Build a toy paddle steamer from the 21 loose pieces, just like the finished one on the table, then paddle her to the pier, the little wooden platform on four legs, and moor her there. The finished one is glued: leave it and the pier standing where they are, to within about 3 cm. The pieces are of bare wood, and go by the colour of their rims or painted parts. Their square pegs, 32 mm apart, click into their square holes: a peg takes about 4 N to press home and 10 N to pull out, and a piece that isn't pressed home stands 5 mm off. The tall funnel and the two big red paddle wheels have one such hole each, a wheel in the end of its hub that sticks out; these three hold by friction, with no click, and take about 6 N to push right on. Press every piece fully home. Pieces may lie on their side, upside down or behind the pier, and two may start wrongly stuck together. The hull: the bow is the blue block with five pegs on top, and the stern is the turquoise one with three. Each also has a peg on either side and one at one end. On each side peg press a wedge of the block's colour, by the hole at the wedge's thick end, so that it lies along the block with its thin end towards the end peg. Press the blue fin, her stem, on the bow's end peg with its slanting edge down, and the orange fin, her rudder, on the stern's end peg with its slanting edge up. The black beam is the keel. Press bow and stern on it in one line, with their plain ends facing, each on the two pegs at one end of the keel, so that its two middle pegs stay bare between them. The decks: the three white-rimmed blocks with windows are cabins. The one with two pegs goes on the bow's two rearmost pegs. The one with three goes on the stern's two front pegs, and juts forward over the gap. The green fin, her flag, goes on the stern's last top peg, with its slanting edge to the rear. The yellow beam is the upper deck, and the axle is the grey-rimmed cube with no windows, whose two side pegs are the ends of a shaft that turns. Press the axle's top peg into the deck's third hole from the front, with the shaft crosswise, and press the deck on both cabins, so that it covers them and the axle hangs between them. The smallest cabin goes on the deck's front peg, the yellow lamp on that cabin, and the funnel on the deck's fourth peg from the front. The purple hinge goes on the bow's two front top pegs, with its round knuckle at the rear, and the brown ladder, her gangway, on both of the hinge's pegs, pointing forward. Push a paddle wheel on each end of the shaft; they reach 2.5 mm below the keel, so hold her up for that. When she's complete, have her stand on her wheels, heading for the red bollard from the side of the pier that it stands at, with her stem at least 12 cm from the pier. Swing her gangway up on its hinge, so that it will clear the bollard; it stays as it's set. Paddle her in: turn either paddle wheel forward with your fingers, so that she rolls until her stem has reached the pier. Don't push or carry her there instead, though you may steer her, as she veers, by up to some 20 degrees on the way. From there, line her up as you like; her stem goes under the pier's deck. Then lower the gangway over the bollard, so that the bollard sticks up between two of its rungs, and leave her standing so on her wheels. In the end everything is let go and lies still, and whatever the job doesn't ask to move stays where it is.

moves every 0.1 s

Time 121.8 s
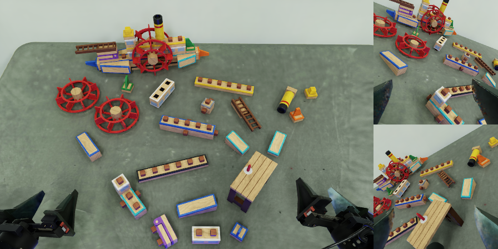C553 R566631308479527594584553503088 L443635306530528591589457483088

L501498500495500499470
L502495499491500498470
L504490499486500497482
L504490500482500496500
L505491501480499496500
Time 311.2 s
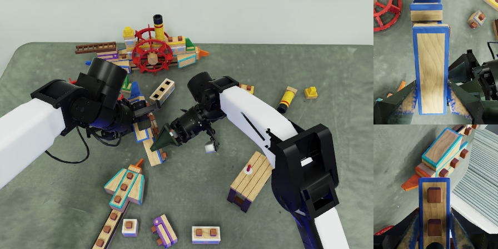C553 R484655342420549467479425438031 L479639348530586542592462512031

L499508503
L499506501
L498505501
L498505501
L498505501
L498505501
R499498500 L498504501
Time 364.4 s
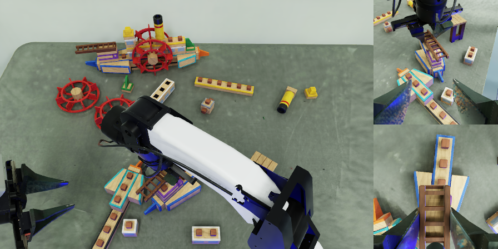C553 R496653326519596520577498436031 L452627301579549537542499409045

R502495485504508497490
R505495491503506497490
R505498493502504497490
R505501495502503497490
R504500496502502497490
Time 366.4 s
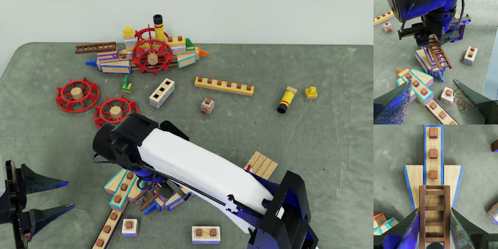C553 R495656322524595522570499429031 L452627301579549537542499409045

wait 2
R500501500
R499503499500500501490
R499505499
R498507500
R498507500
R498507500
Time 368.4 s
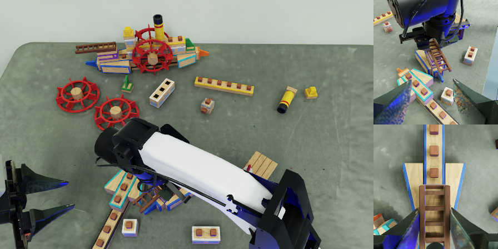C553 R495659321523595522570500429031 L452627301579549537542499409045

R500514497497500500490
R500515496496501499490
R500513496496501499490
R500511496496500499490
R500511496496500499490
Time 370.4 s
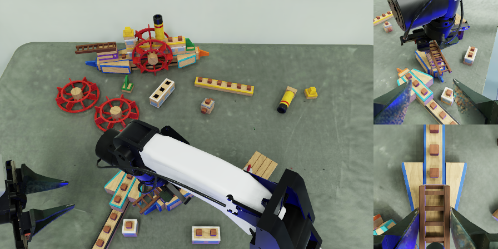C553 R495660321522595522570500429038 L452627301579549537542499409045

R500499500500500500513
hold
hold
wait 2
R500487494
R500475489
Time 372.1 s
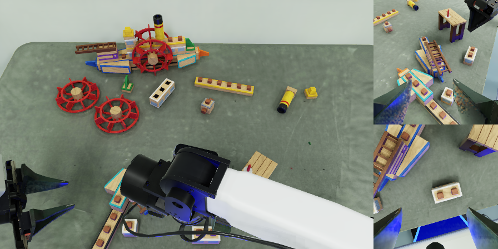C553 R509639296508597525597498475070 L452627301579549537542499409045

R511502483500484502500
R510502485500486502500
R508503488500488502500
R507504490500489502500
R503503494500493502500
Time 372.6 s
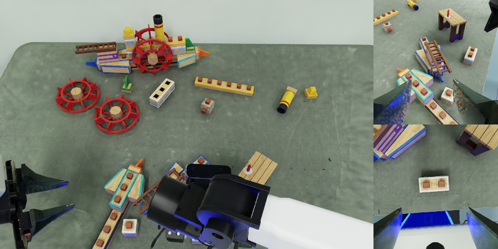C553 R515640290503597525600498493070 L452627301579549537542499409045

R501504496500494502500
R500506496500495502500
R500505497500496502500
R498505499500497502500
R497506501
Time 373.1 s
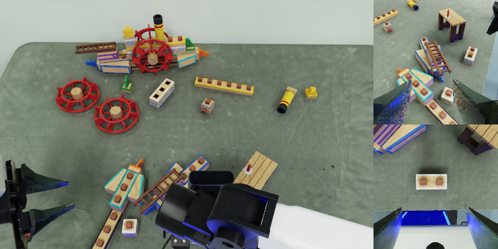C553 R517643288502597525600499499070 L452627301579549537542499409045

R497505502
R497505502
R497506502
R497504501
R497501501
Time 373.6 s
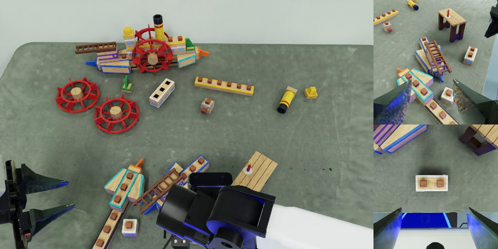C553 R517645289501597525600499500070 L452627301579549537542499409045

R498500501
R498500500
R497500500
R497500500
hold
hold
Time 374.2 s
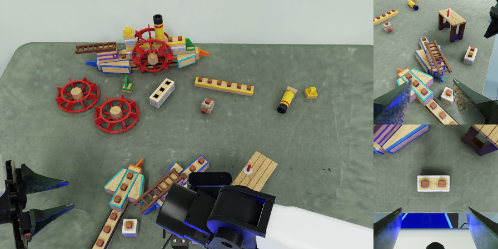C553 R516646289500597525600500500070 L452627301579549537542499409045

hold
hold
R500510503
R500520506
R499526508
R498526508
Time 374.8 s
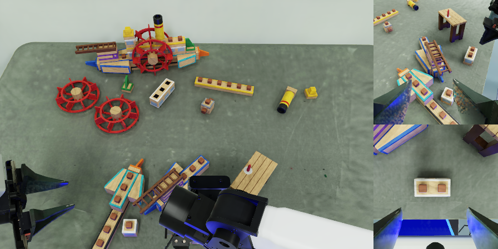C553 R517653291501597525600499500070 L452627301579549537542499409045

R497523507
R497521507
R498519507
R499516506
R498510504
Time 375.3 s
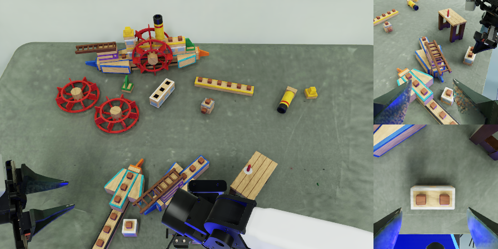C553 R516662293500597525600500500070 L452627301579549537542499409045

R498508503
R499509503
R500508503
R500507503
R500508503
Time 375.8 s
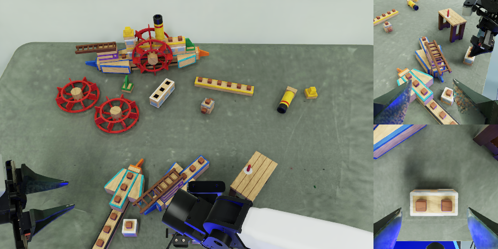C553 R516666294500597525600500500070 L452627301579549537542499409045

R500507502
R499507502
R499507502
R500506502
R500503501
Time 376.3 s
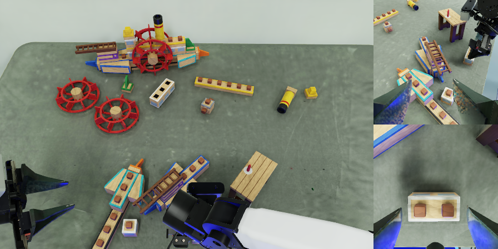C553 R516668295500597525600500500070 L452627301579549537542499409045

hold
hold
hold
R500501500500500500460
R500500500500500500460
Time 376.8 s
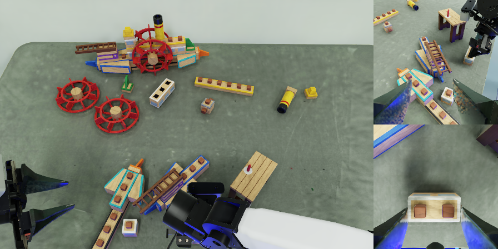C553 R516669295500597525600500500051 L452627301579549537542499409045

R500500500500500500460
R500500500500500500460
R500500500500500500460
R500500500500501500460
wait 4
R499486501
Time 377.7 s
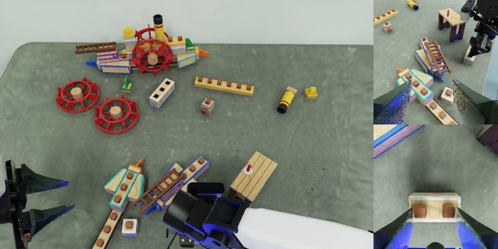C553 R516668295500597525600500500045 L452627301579549537542499409045

R499473501
R496460509499495500490
R495456516498490499490
R496464524498485498490
R497474525497482498490
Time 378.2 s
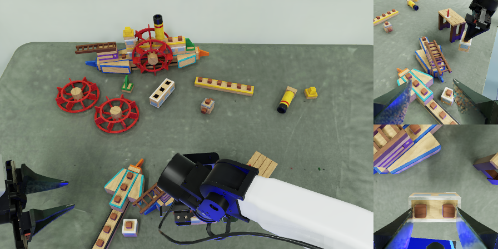C553 R513651303497597523599500511045 L452627301579549537542499409045

R498480528497480498490
R496481530498479499490
R498483532499478500490
R499485532499478501490
R501486533500478501490
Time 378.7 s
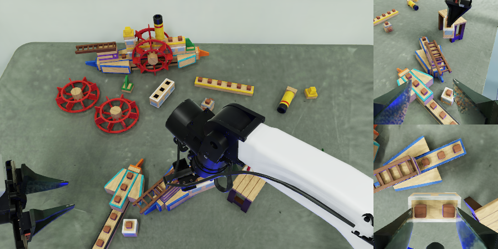C553 R512644317492598519593500537045 L452627301579549537542499409045

R501488534501478501490
R501492534502478501490
R501495533502479502490
R498503527502482502490
R495510522502486502490
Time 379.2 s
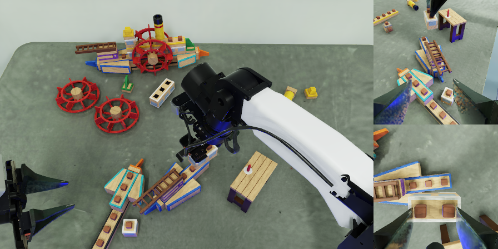C553 R514641333486597518579500562045 L452627301579549537542499409045

R492515515501490502490
R492516513501493502490
R493515508501495502490
R495515505501497502490
R496509503
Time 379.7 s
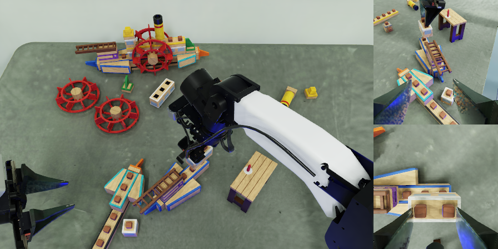C553 R513650337484597516572500569045 L452627301579549537542499409045

R496507503
R497508502
R497507502
R497505502
R497506502
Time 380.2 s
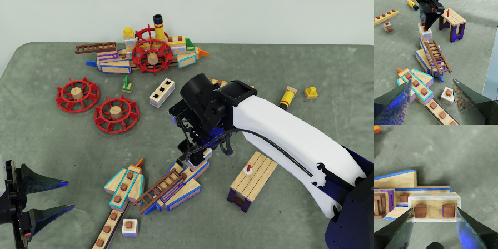C553 R512653338484597517572500569045 L452627301579549537542499409045

R498506501
R497506501
R497506501
R497503501
R497500501
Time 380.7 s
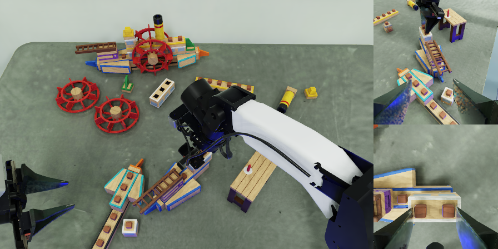C553 R513656338484597517572500569045 L452627301579549537542499409045

R497499501
R497499501
R497499501
R497499501
R498499501
hold
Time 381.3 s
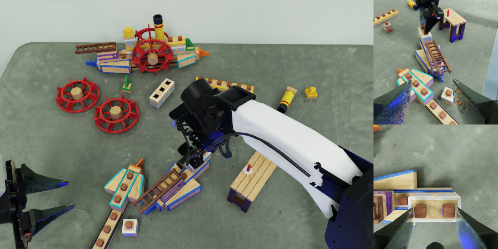C553 R512656338483597517572501570045 L452627301579549537542499409045

hold
hold
R500502500
R500505500
R500506500
R499505500
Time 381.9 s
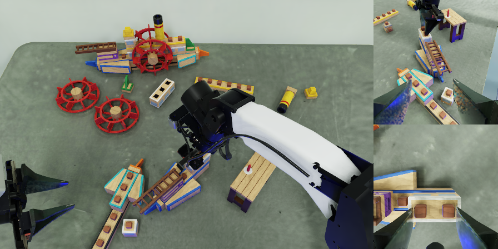C553 R512658338482597517571501570045 L452627301579549537542499409045

R499505501
R500506500
R500505500
R500502500
hold
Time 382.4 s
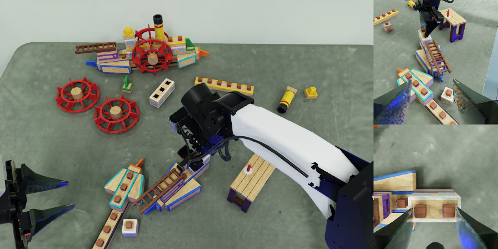C553 R512659338482597517571501570045 L452627301579549537542499409045

hold
R502508498499500499490
R504515496498500498490
R505517493496500497490
R507519492495500495490
R507517492495500495490
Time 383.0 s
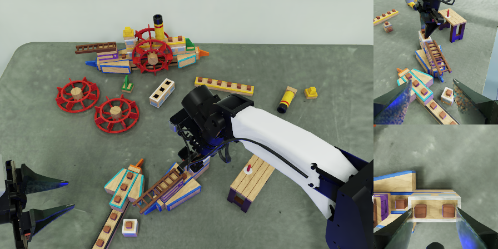C553 R512660338482597518571501570045 L452627301579549537542499409045

R507515492495500496490
R506514492495500496490
R506513492496500496490
R506513492496500496490
R506514492495500496490
R502503498499500498490
R497493503502500501490
R498497502
R500500500500499500490
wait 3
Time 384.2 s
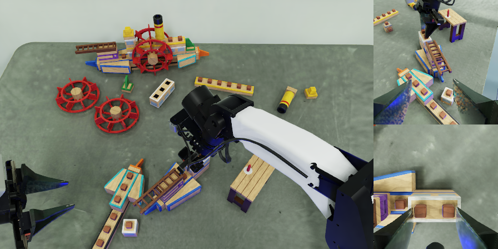C553 R512661338482597518571501570045 L452627301579549537542499409045

hold
R499487501 L502503499495500502512
R498474501 L503507499491499503512
R502463500499501502490 L503510499487498505507
R507461497498501505490 L503512499485497506500
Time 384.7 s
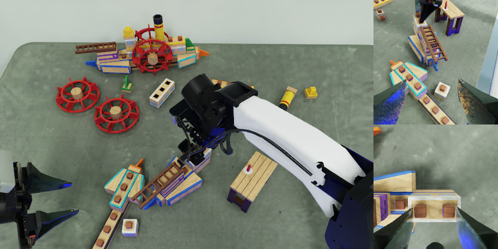C553 R513652339482597517571501570045 L454630300577556531543490410057

R509465494498501506490 L502511500486497506500
R512466492497501509490 L502511500486496507500
R515467489496501512490 L502512500485495508500
R513474491497500511490 L501509501488495506500
R513476489498500513490 L500510501488494508500
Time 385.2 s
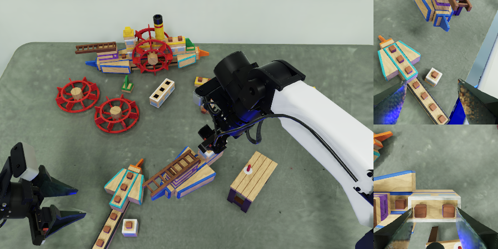C553 R521639336471595515572512568045 L455635300569570520549476416057

R515477485497500515490 L502511501486493511500
R517475483498500517490 L502512502485491513500
R515476483499500518490 L501512504486489514500
R511481482499499518490 L501511505488487515500
R510484484501499518490 L501510506489486516500
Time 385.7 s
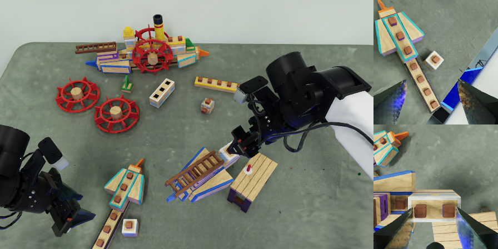C553 R532632328452587513570529566045 L457640300550586511565471429057

R507486484502499517490 L501508508492484516500
R505488485502499516490 L502507509494483516500
R503490487502499515490 L504505511498482515500
R502491488502499515490 L505504513500481515500
R500491489503499513490 L506503515503481514500
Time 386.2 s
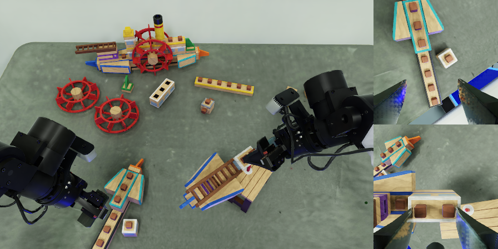C553 R537631322439577516565538565045 L460643303524596513584485449057

R499491489503498513490 L507502515506481512500
R496491493503498510490 L504500511505487508500
R496491493502498509490 L503501511505490505500
R496491493502499509490 L504503510505491504500
R496491493502499509490 L504503509505493503500
